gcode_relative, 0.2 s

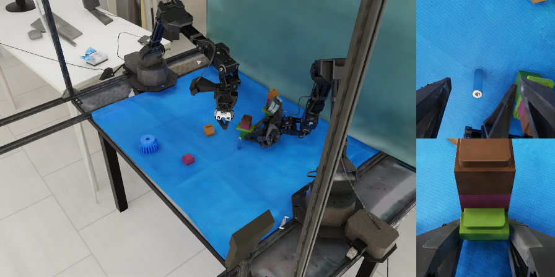R 73 -61 18, -44 79 -42, 88 48 -1, 31. L -24 -39 111, -1 2 -100, 74 67 1, 57. Camera -711 -804 891, 48 60 -64, 78 -63 0

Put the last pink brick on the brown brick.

T1 G91 G1 X0.0 Y0.0 Z0.0 A0.0 B0.0 C0.0 S15.6
T2 G91 G1 X-24.0 Y3.1 Z-7.8 A-0.2 B0.2 C4.9 S57.8
